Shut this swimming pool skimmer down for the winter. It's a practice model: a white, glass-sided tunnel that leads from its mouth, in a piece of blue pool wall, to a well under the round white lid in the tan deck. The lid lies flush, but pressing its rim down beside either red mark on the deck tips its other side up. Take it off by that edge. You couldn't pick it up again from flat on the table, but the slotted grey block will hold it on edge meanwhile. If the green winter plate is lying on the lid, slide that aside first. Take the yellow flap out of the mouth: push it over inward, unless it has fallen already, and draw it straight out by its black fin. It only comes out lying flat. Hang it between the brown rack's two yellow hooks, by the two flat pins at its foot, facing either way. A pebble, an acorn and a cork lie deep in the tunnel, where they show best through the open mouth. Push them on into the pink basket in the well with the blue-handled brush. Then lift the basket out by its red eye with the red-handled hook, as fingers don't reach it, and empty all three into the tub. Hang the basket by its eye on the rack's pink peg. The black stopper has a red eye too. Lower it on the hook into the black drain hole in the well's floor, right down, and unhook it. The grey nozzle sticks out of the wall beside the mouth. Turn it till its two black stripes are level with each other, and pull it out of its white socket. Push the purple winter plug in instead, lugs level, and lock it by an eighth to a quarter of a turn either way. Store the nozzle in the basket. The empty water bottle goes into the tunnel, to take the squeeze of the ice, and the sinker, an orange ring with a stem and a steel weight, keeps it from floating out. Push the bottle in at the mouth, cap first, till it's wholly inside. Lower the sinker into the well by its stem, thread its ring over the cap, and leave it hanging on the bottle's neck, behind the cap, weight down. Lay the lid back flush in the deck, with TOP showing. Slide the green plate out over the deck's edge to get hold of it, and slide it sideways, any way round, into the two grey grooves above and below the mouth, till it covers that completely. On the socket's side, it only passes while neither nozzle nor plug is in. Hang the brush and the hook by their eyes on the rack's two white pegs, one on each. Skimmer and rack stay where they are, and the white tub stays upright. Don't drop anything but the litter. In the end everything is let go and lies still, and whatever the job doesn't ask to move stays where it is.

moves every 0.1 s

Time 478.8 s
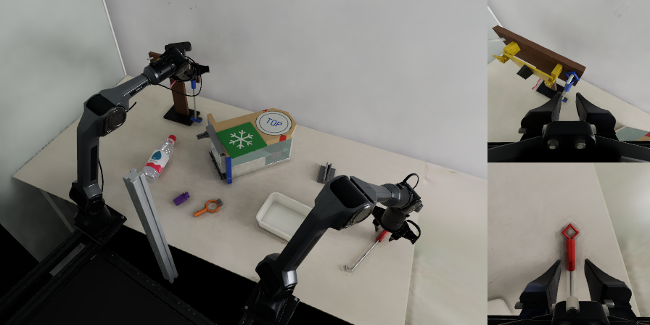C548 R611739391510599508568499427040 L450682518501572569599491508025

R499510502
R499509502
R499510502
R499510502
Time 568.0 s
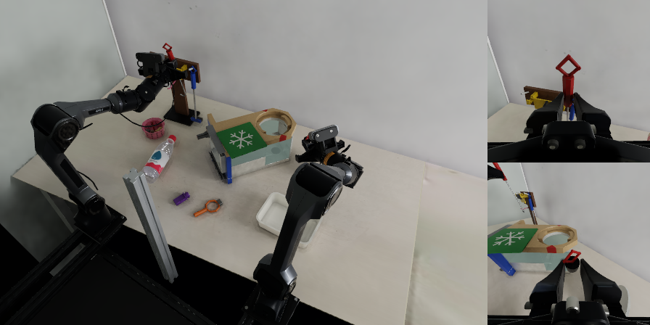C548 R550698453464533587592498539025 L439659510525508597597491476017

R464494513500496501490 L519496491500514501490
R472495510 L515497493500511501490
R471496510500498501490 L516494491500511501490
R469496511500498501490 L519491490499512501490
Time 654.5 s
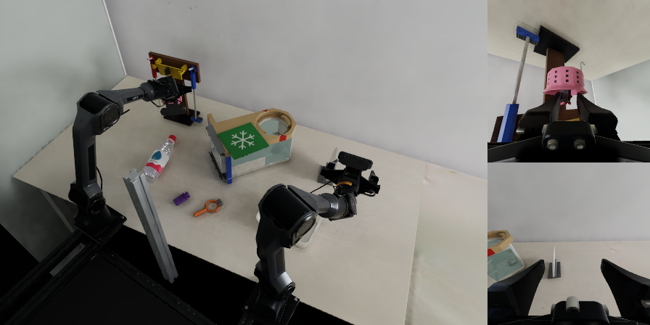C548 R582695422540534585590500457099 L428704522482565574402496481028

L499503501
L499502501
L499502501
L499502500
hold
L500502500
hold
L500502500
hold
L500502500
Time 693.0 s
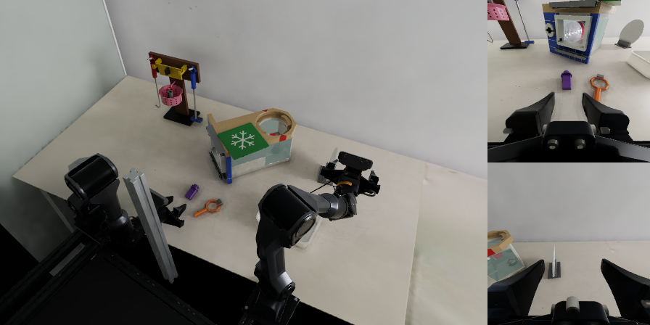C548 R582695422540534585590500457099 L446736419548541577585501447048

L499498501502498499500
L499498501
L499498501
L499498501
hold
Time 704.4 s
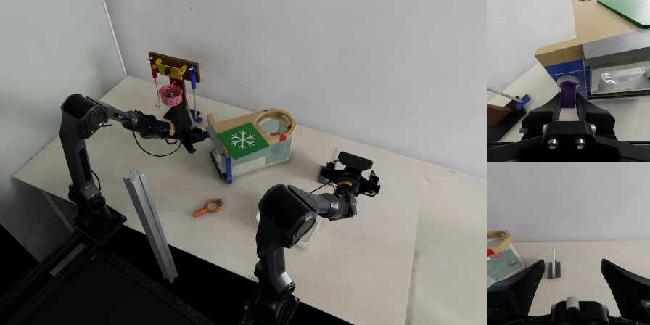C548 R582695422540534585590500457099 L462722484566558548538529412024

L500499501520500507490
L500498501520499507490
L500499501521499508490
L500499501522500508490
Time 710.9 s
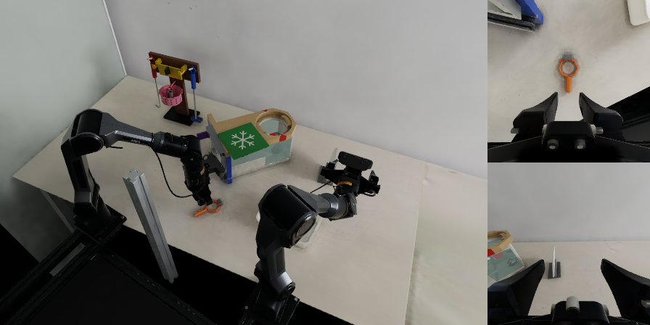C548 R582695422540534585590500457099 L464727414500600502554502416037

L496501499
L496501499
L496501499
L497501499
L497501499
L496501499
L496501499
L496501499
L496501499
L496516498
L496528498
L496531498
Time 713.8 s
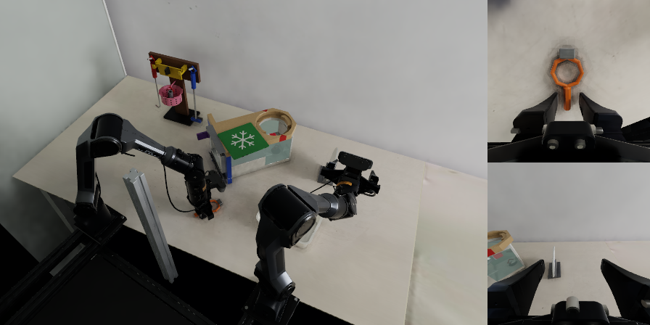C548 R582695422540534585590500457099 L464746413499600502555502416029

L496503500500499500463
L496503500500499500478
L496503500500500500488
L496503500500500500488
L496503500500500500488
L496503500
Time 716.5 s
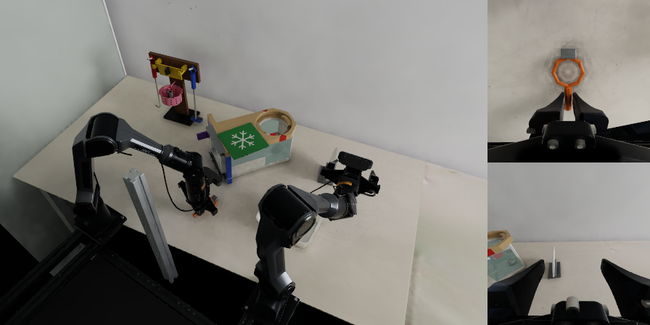C548 R582695422540534585590500457099 L463742412497600501577503436013

L514490497500477497490
L514491497500477498490
L513491497500477498490
L514491497500477498490
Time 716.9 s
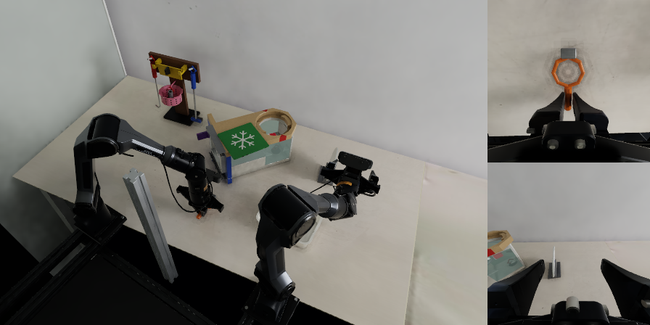C548 R582695422540534585590500457099 L465742410497600501591503458013

L513491497500477498490
L513492497501477498490
L513492497501477498490
L513491497500477498490
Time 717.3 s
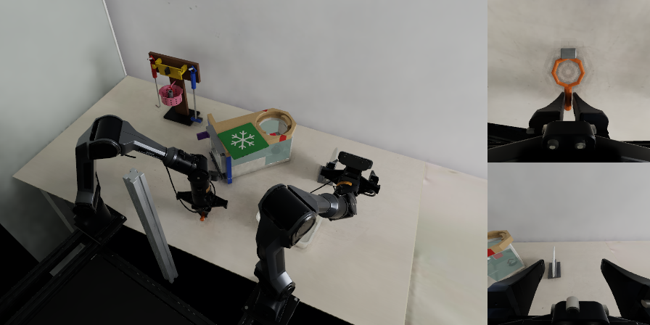C548 R582695422540534585590500457099 L467742409497600501599503484013

L512496499501483498490
L510500500501489498490
L509501500501495498490
L510501501501498497490
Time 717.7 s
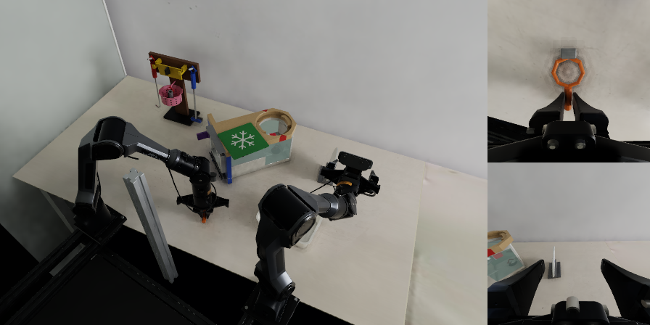C548 R582695422540534585590500457099 L467744408496600500600504497013

L510501501501500497490
L509502501501500497490
L507503501
L507503501
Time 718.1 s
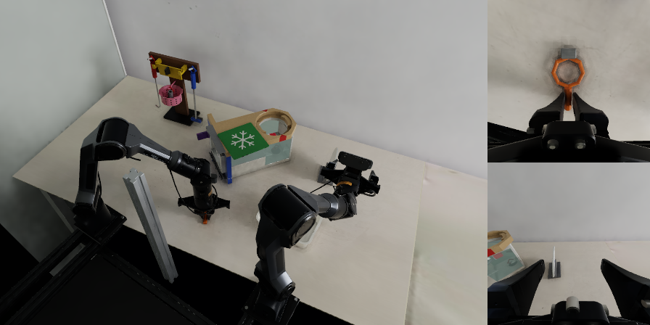C548 R582695422540534585590500457099 L468746408496600500600504497013

L507500501501500498518
L507500501501500498518
L507500501501500498513
L506498501
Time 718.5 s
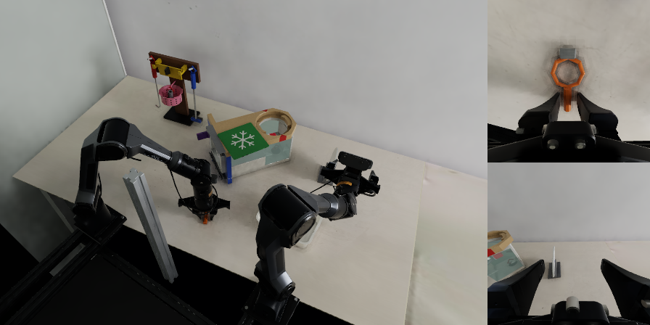C548 R582695422540534585590500457099 L468746408497600500600503497029

L506498500
L506498500
L506498501
L506498501
L506498500
L506498500
L506498501
L506498501
L506498501
L506498501
L506498501
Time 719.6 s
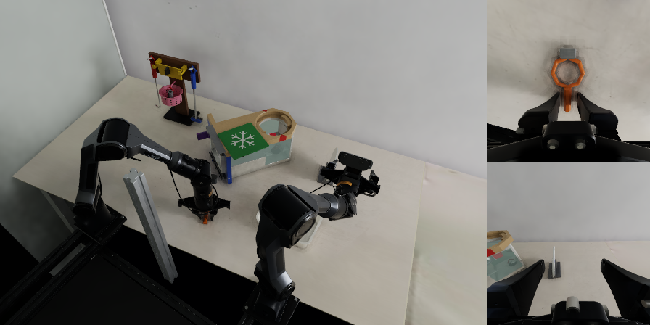C548 R582695422540534585590500457099 L468746408497600501600503497029

L505498500
L504498500
L502498500
L502498500
L502498500
L502498500
L502498500
L502498500
L502499500
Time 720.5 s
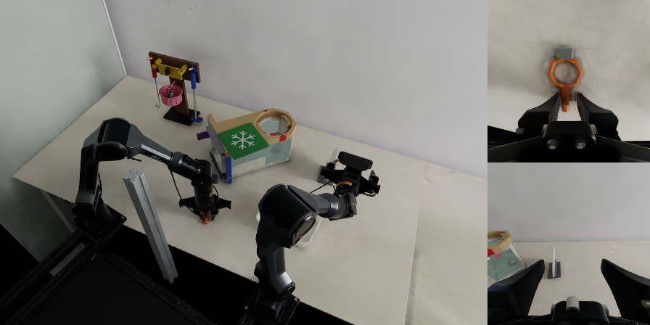C548 R582695422540534585590500457099 L469746409498600501600502497029

hold
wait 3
R486506501500498501493 L500490500
R472512503500497501493 L500481500
R462517504500496501500 L499474500
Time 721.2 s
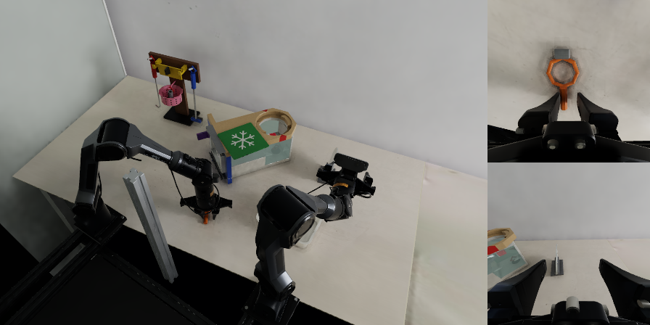C548 R577698422539536585591501458093 L470744409499600501600501497029

R469512503500497500500 L498477500
R470510502501497500491 L496475503501500499500
R466511502501497500491 L495471506501500498500
R460515501501497500500 L494466508501500497500
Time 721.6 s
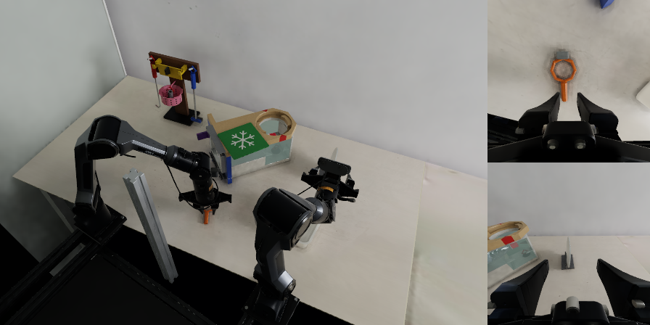C548 R566703423535537586592502462084 L470737409501600502600499497029

R471510500 L495474507
R472510499500498500491 L493474513502500495500
R468511499500497500491 L491471519504500492500
R461514499500496500500 L489467524505500490500
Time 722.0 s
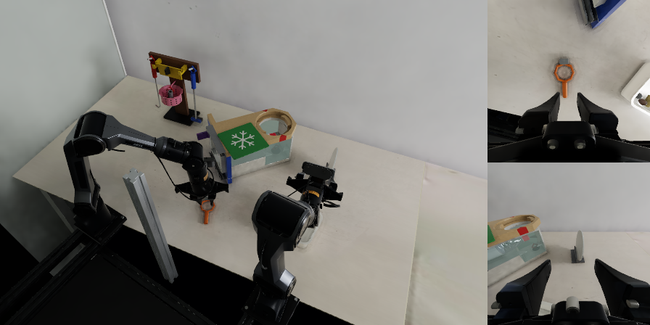C548 R555708423532538587594502465076 L469728413507600504600493498029

R472510498500497500500 L490476519504500493500
R472509497500497500490 L490479519504501492500
R468511496499497500490 L489479521505501490500
R461514495499496500500 L488476525506500488500
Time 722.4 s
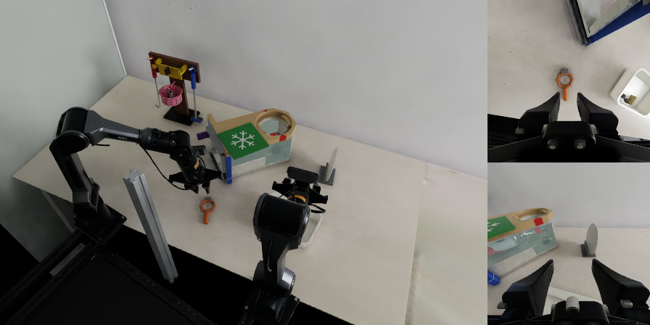C548 R544712422527539588595503469066 L466721419517598509598483497029

R472510496 L491482520504500491500
R473510494499498500490 L491483519505500491500
R469513493498497500490 L490482520506501490500
R462517491497496500500 L489480523506500488500
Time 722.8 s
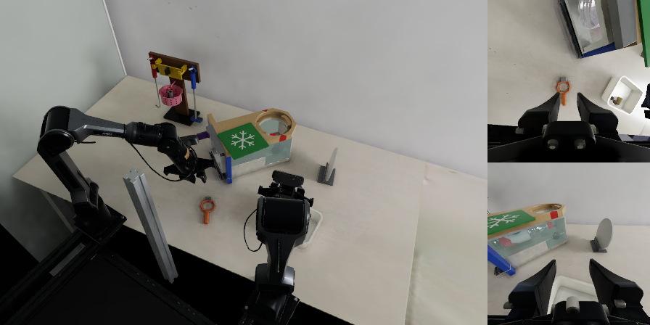C548 R533715421523540589596503474057 L464715425528595514596472497029

R473514493497497500500 L492484518505501491500
R474512492497498499491 L491484517506500490500
R469513490497497499491 L490483517506500489500
R463515488497496499495 L489480521507499488500
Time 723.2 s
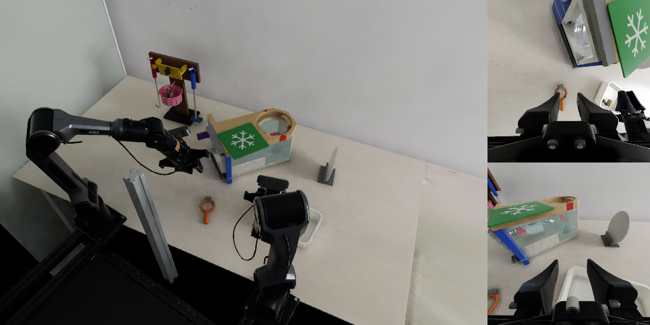C548 R521718419518542589598504478048 L462710431538590520592462495029

R477512490497498499500 L492485516506500491500
R477511489497498499490 L492485514506499491500
R471512487497497498491 L491484515506499490500
R464513485497496498500 L489481518507498488500
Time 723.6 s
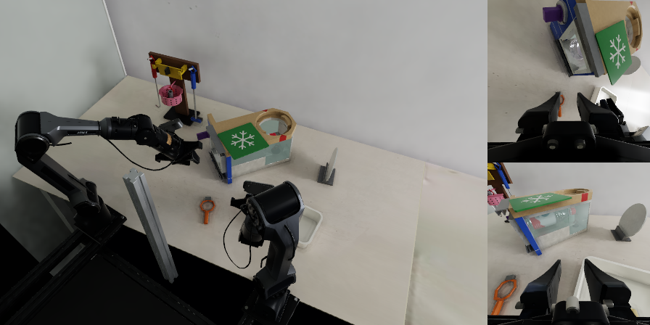C548 R511721415514544589598503482039 L459706437547584527588453493029

R477510489498498498500 L492485513506499491500
R477508489498498498500 L493485512506499491500
R471508487498497498500 L491484513506498490500
R464509484498497498500 L490482515507498488500
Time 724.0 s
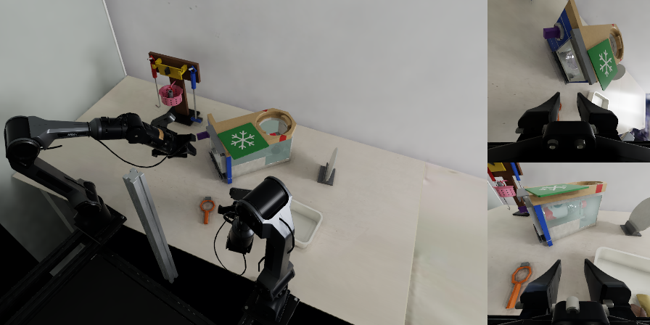C548 R501724411511547588599502486039 L457701441555577533583445491029

R475507488 L492485511506498491500
R476507486499499498500 L496490506504499494500
R473509483499497498500 L497495502501500497500
R467510480498496498500 L497497501
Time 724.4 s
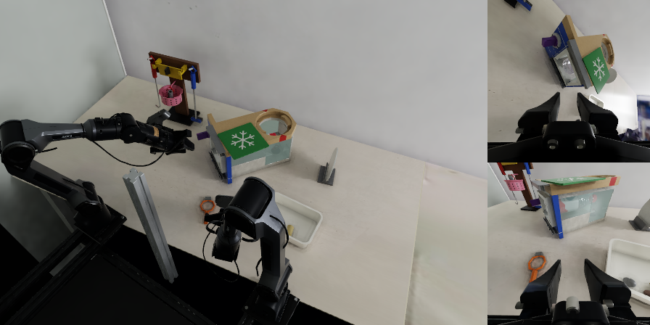C548 R491727406509548587599502489039 L456699443558573536580441489029

R477507485 L497498500
R477508484 L498498500
R474509480499498498500 L497498500
R470510477499497498500 L497498500
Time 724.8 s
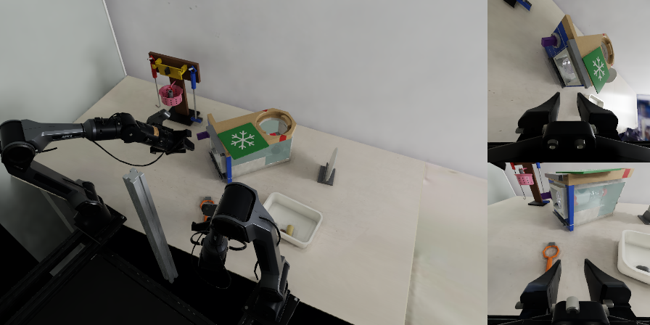C548 R481730400506550587600502492039 L456699443559573536580441489029

R479507482 L497498500
R483506485 L497498500
R485505486501499497500 L498498500
R486505486501499497500 L497498500
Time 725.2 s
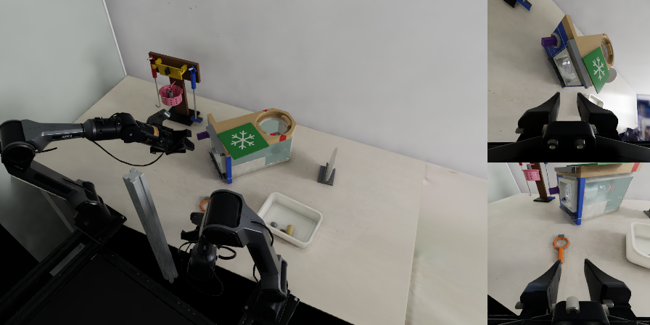C548 R474732394505550586600502493039 L456699443559573536580441489029

R489505488500499497500 L497498500
R492504491 L497498500
R494503493 L498498500
R495503493 L497498500
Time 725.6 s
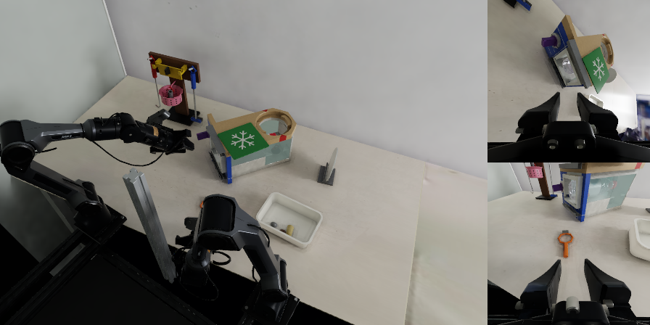C548 R471733391505551586600501493039 L456698443559572536580441489029

R495502494501498498500 L498499500
R495502494501498498500 L498499500
R495502494
R497502496 L499498501
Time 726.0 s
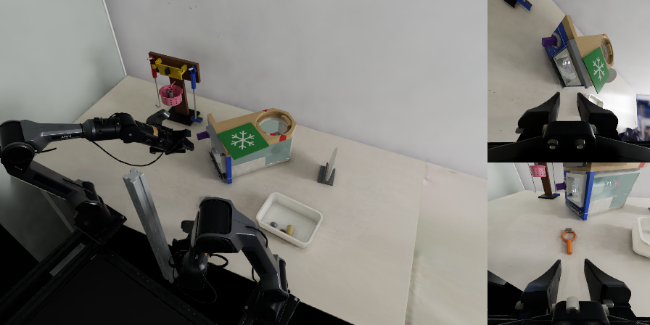C548 R469734389504551586600501495039 L456698443559572536580441489029

R499501498 L499498501
L499498500
hold
hold
hold
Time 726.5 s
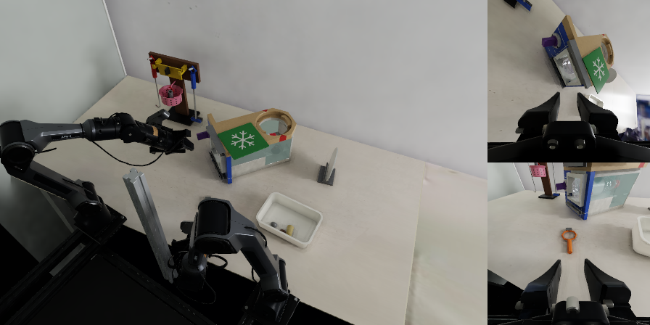C548 R468734389504550586600501495039 L456698443559572536580441489029

hold
hold
hold
hold
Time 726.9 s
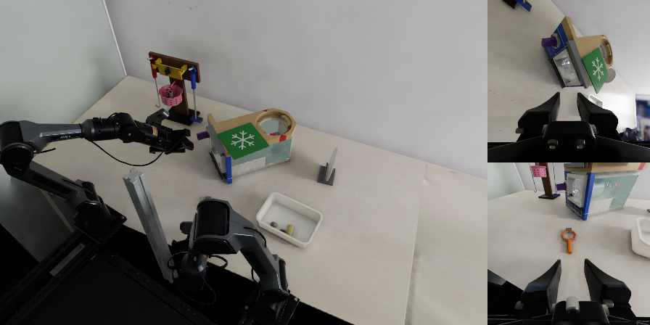C548 R469734389505550587600500495039 L456698443559572536579440489029

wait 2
R499508513
R498514523500498500500
R497515525
R495514523499497502500
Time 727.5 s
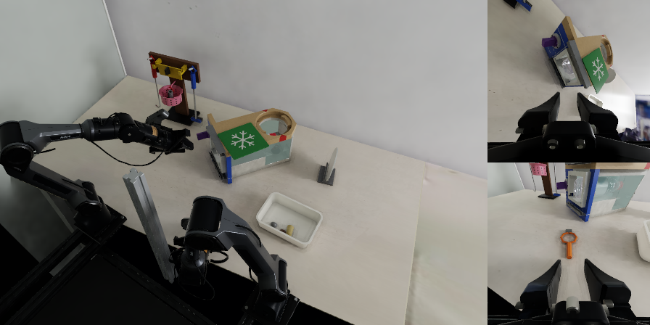C548 R469737395504549587600497496039 L456698443559572536579440489029

R495513520498498502500
R496511515498498502500
R496510512
R497509511
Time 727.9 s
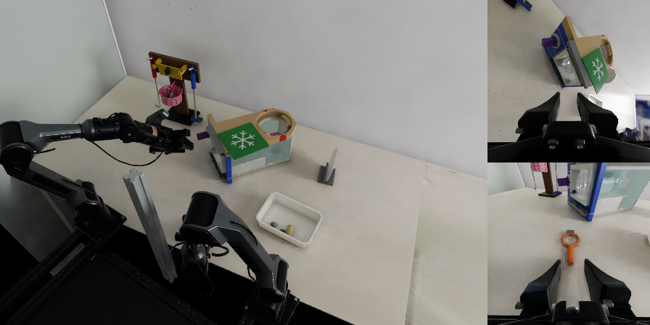C548 R468740400503549587600497498039 L456698443559572536579440489029

R498508510
R498506507
R498505506
R498506507
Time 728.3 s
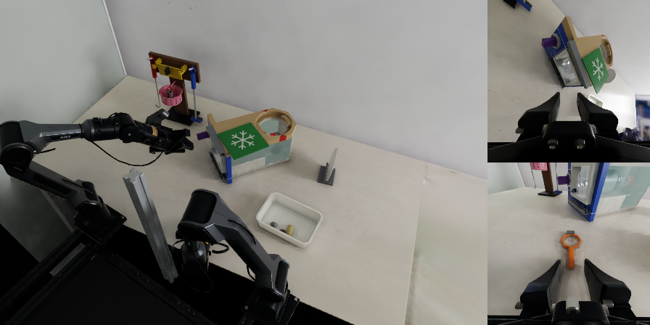C548 R468741402503549587600498498039 L456698443559572536579440489029

R498507508
R498507508
R498505506
R498504503
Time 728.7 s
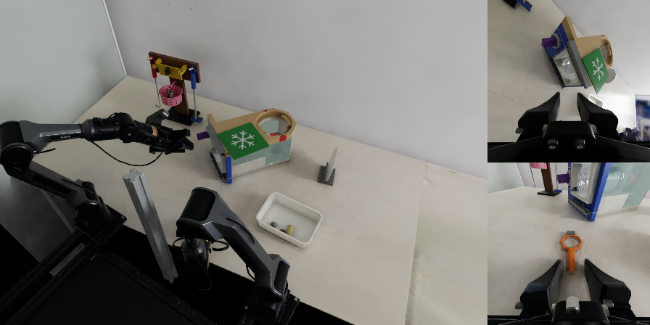C548 R468743405503549587600498498039 L456698443559572536579440489029

R499503501
R499503501
R499503501
R499503501499500501462
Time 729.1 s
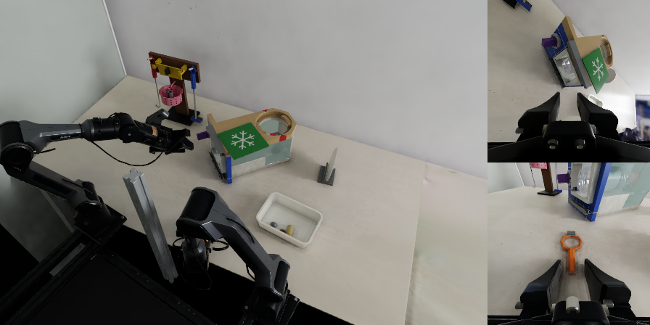C548 R468743405502549587600498499031 L456698443559572536579440489029

R499502500499500501462
R499502501499500502478
R499502501499500502489
R499502501499500502489
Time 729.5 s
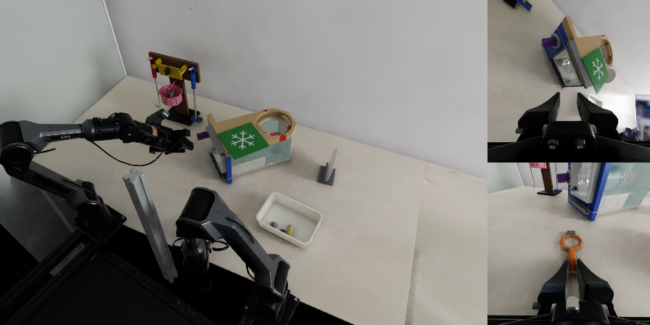C548 R468743405502549587600498498012 L456698443559572536579440489029

R499501500499500501489
R499501500
R499502501
R499502500
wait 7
R500486500
R500471500
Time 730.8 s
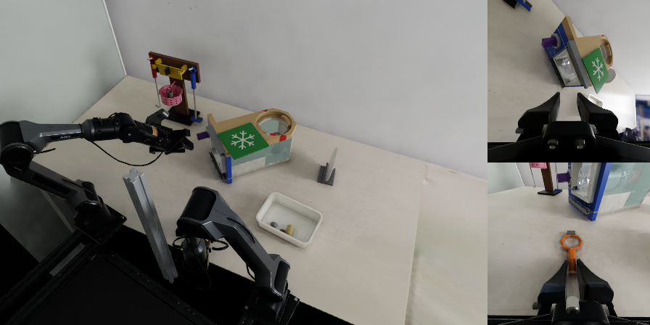C548 R467742405501550586600499499012 L456698443559572536579440489029

R501473500
R504468502501494495490
R504463503502489492490
R504466502502488492490
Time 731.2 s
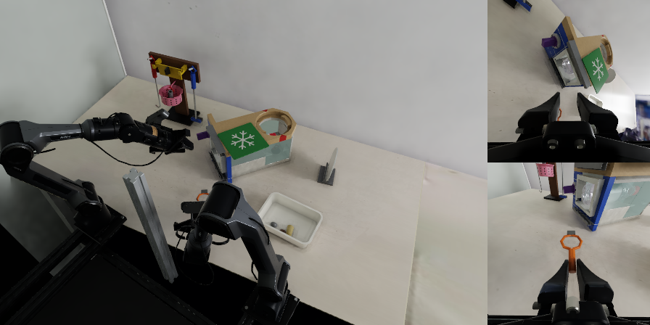C548 R467731405497551586600496506012 L456698443559572536579440489029

R502467503503485491490
R501468503504482490490
R501467504505479488490
R501468504505478487490
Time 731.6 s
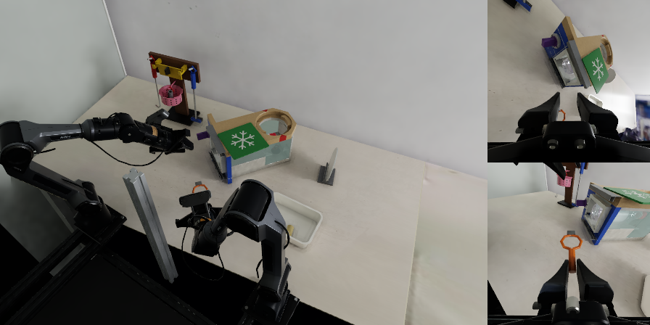C548 R467722406485549586596486525012 L456698443559572536579440489029

R502470505506479487490 L502508504507504501500
R502472506506479486490 L505515507514508502500
R504472509507479486490 L507519510518512503500
R506471511507479485490 L508521512520513504500
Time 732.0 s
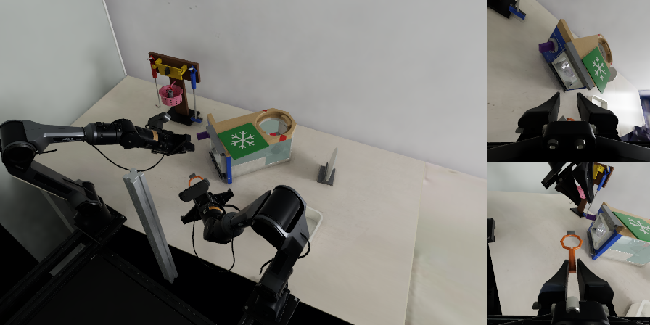C548 R467713409472548583585472545012 L457702446562567541578443475029

R509471513507480484490 L508522511521515504500
R511471515507481483490 L507522510521515504500
R514468519507483482490 L506521510521515504500
R517467521507484481490 L506520510520515504500
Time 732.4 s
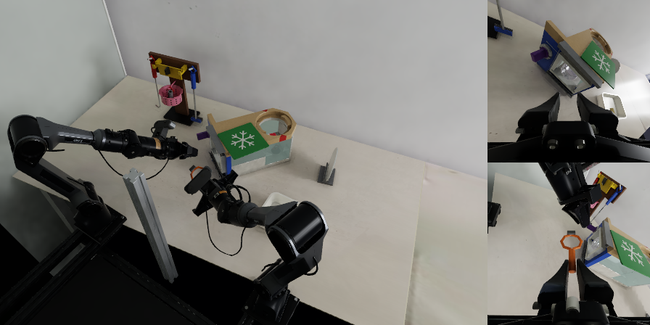C548 R472706415464550579567456559012 L458709449566560545574454452029

R521467523505486480490 L506519510519515504500
R524468523504487479490 L506518509519515504500
R518476516503491485490 L505513505514512503500
R519477516503492485490 L504512504513512503500
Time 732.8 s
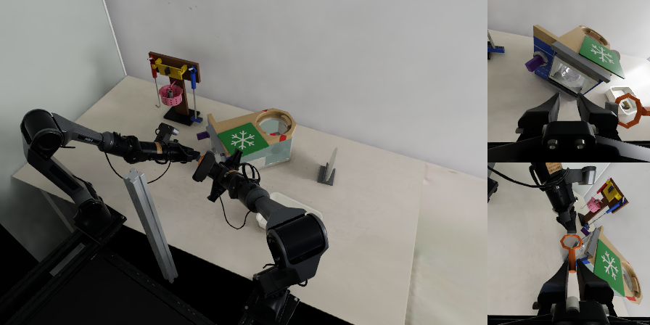C548 R479699422465556575548443566012 L460713452571554545567467434029

R523476520502493484490 L504514505513512503500
R520478518502495486490 L503514504511511503500
R521479520501495485490 L504514504512511503500
R522480522500495483490 L504514505513512502500
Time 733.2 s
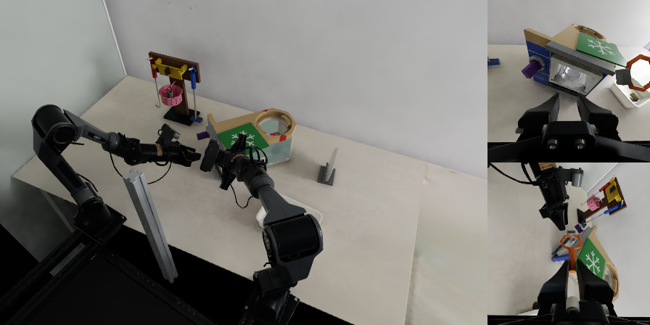C548 R486692429470561573533435568012 L460717455575549544560478423029

R520482520500496485490 L504513504511511502500
R522482522500496484490 L506513504512512502500
R525482525499496483490 L508514505513513503500
R522483522499497485490 L508513505511512502500
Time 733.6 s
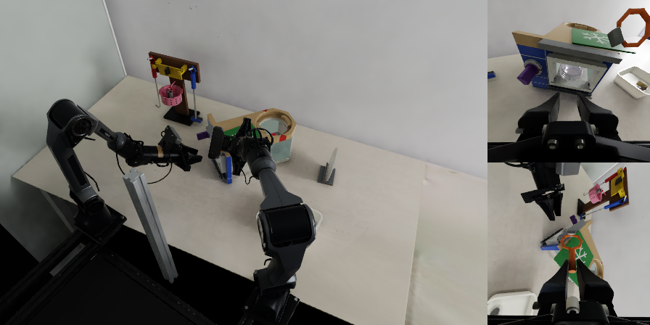C548 R494688437478567571518432571012 L462721457579545541550490414029

R523484523499496484490 L514510507510511501500
R525485525499496483490 L520508510510510500500
R522487522499497486490 L519506509508508500500
R524488523499497485490 L517504507505505500500
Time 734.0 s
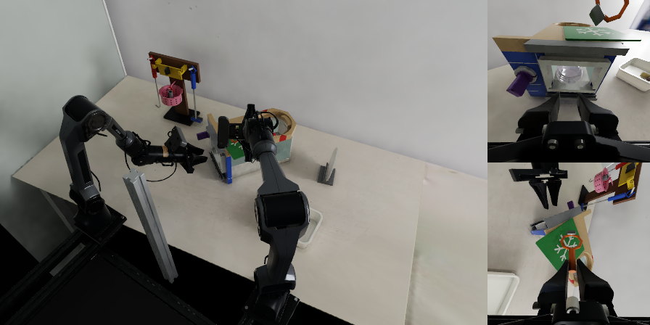C548 R501684445488572568503432573012 L466723460583542537541499409029

R526488526499497483490 L516503505502503501500
R522489522499497485490 L514503503
R524490524499497484490 L514503502
R526490526498497483490 L514505503
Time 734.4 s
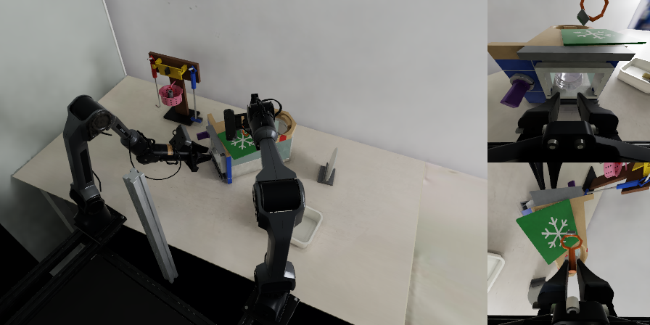C548 R509682453499575566488435575012 L471723461584541536539501408029

R522491522498497485490 L512505503
R524493523498497484490 L512505504
R526494526498497483490 L514505504
R522494522499497485490 L512505504
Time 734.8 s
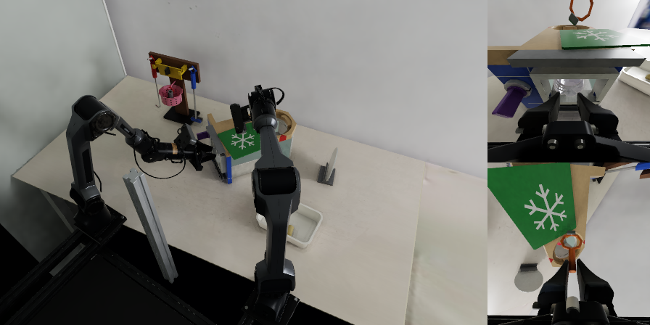C548 R517682462511577563474441576012 L474723463584541536539502408029

R522496521498497485490 L508505502
R521496521498497485490 L504506501
R521496521498498486490 L503505500
R515495514499498490490 L502505500
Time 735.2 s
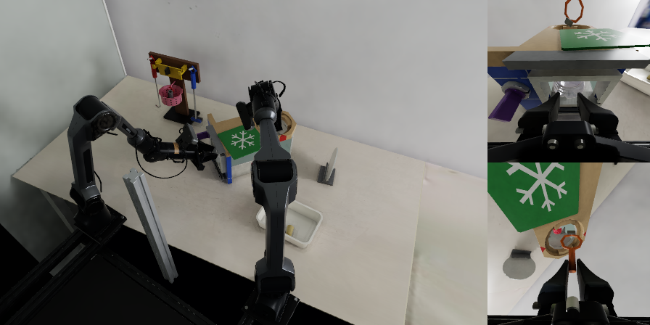C548 R524683469521577561463449578012 L475723463584541536539502408029

R512495511500499492490 L503504500
R511495510500498492490 L503504500
R510495510500499492490 L502504500
R509495509500499493490 L502504500
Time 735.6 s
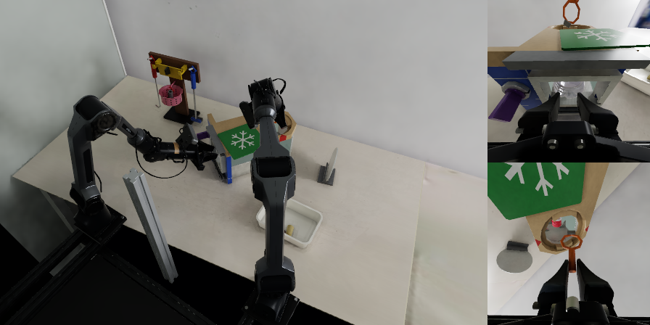C548 R527684473527576560458453578012 L475723463584541536539502408029

R508495507500499494490 L502505500
R507494507500498495490 L502505500
R506494506500498495490 L503504499
R507494506500499495490 L502504500
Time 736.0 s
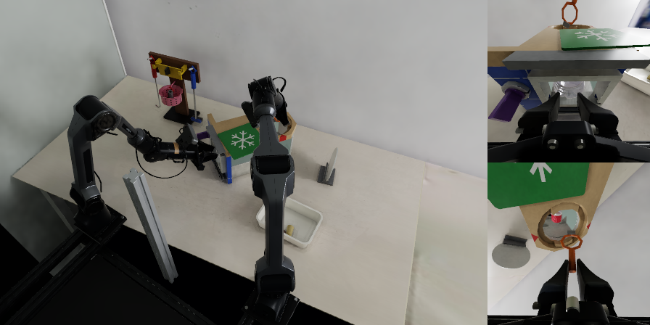C548 R529684475530575559455457578012 L475723463584541536539502408029

R506494505501499496490 L502504500
R504494503 L502504500
R502493501 L502504500
R500492501 L502504500
